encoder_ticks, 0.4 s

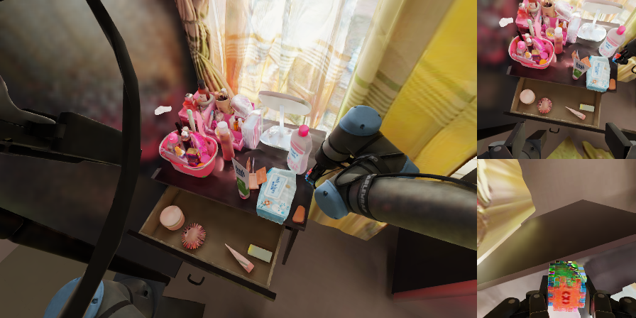R joints -48 -108 -121 -30 93 -197, 481 -115 30, 9 15 -98, -86 52 0, 40. L joints -113 -49 -94 -105 99 -20, 174 211 512, 42 -1 -91, -2 -100 0, 88. Camera 57 11 696, 56 18 -81, 18 -98 -10
1498,820,674,1707,3102,-193,40,764,1488,978,854,3176,1815,88

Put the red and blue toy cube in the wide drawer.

1498,845,686,1674,3103,-193,0,764,1488,978,854,3176,1815,88
